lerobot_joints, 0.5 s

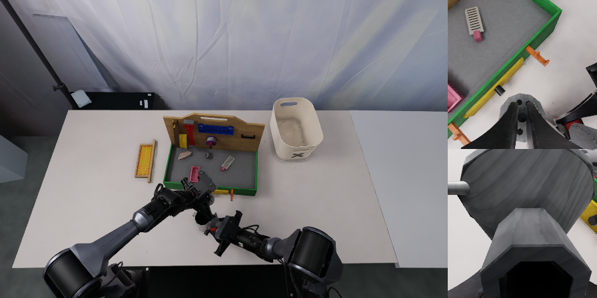R joints 61 105 -18 -2 -50 3, 176 13 65, 42 74 -53, 86 -50 -1, 40. L joints -42 87 -53 -13 31 21, 257 33 156, 32 -42 -85, -81 -59 -1, 8. Camera -7 -1 988, 48 -3 -88, -2 -100 2
{"right_j1.pos": 60.9, "right_j2.pos": 104.7, "right_j3.pos": -18.1, "right_j4.pos": -1.8, "right_j5.pos": -49.7, "right_j6.pos": 2.6, "right_grip.pos": 40, "left_j1.pos": -41.7, "left_j2.pos": 87.4, "left_j3.pos": -52.8, "left_j4.pos": -13.2, "left_j5.pos": 31.2, "left_j6.pos": 21.2, "left_grip.pos": 8}

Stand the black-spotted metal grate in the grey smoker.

{"right_j1.pos": 60.9, "right_j2.pos": 108.8, "right_j3.pos": -18.4, "right_j4.pos": 0.2, "right_j5.pos": -56.5, "right_j6.pos": 2.2, "right_grip.pos": 0, "left_j1.pos": -42.5, "left_j2.pos": 79.1, "left_j3.pos": -42.5, "left_j4.pos": -20.2, "left_j5.pos": 27.8, "left_j6.pos": 30.8, "left_grip.pos": 0}
